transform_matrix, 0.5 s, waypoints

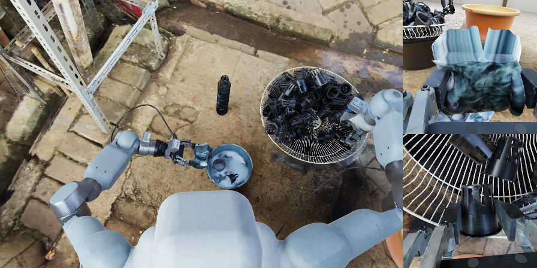R 445 -575 240, -7 8 -99, 77 -62 -11, 40. L 405 0 260, -17 -97 -16, -98 16 9, 64. Camera -4 2 1545, 36 0 -93, -4 -100 -2
right matrix: 0.628 0.775 -0.073 0.445 0.778 -0.624 0.077 -0.575 0.015 -0.105 -0.994 0.240; gripper: 0.040
left matrix: 0.065 -0.983 -0.172 0.405 -0.178 0.158 -0.971 0.000 0.982 0.093 -0.165 0.260; gripper: 0.064

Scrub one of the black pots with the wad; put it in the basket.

right matrix: 0.630 0.773 -0.072 0.443 0.776 -0.626 0.075 -0.577 0.013 -0.103 -0.995 0.218; gripper: 0.060
left matrix: 0.065 -0.983 -0.171 0.405 -0.178 0.158 -0.971 0.000 0.982 0.093 -0.165 0.260; gripper: 0.057
